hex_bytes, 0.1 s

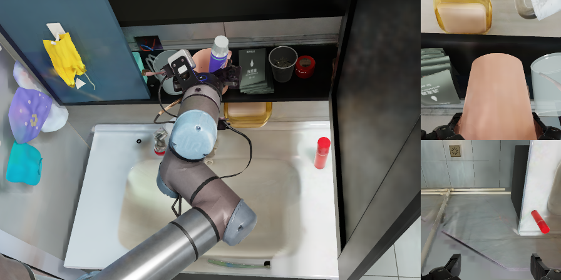R 384 754 345, 4 87 49, -100 -1 9, 88. L -103 753 619, 3 45 89, -100 0 4, 84. Camera 1181, -12 87 48, 99 13 0

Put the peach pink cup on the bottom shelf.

8008008008008008000008057F981E8078008037F0
